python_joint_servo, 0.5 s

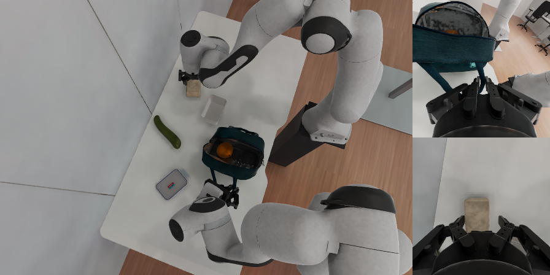R joints -12 28 15 -119 -12 144 38, 585 -216 55, -1 0 -100, -95 -31 1, 85. L joints 0 -4 11 -154 -32 112 86, 275 189 126, -40 -59 -70, -92 24 32, 14. Camera 339 310 1171, 10 -26 -96, -94 -34 0
right.servo_j([-0.204, 0.483, 0.259, -2.073, -0.206, 2.517, 0.669])
right.gripper.move(0.085)
left.servo_j([0.002, -0.068, 0.186, -2.691, -0.560, 1.946, 1.493])
left.gripper.move(0.014)

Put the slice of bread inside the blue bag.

right.servo_j([-0.188, 0.554, 0.241, -2.036, -0.228, 2.560, 0.686])
right.gripper.move(0.081)
left.gripper.move(0.000)
